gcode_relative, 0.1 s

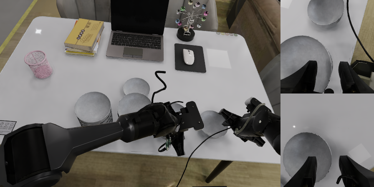R 268 -366 92, 37 -8 -93, -61 -77 -17, 34. L 235 -161 124, 27 -45 -85, -96 -24 -17, 33. Camera -9 1 691, 56 -5 -83, 2 -100 7

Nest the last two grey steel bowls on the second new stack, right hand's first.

T1 G91 G1 X0.0 Y0.0 Z0.0 A0.0 B0.0 C0.0 S33.6
T2 G91 G1 X11.0 Y7.2 Z9.3 A-1.7 B1.7 C3.4 S34.2
